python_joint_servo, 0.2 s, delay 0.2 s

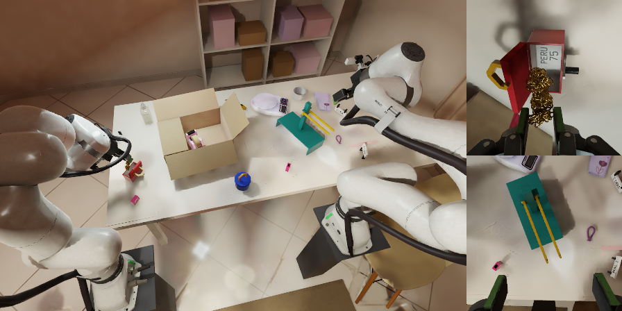R joints -2 -62 -8 -160 -3 125 -6, 346 -529 392, 45 1 -89, 3 -100 0, 85. L joints -12 0 7 -149 -39 154 -112, 466 412 122, 14 -29 -95, 62 77 -14, 25. Camera -306 84 1084, 57 -13 -81, -23 -97 0
right.servo_j([-0.037, -1.081, -0.132, -2.800, -0.049, 2.184, -0.099])
right.gripper.move(0.085)
left.servo_j([-0.212, 0.000, 0.115, -2.599, -0.674, 2.683, -1.948])
left.gripper.move(0.025)

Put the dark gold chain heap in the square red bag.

left.servo_j([-0.216, 0.096, 0.094, -2.582, -0.795, 2.752, -1.840])
left.gripper.move(0.000)
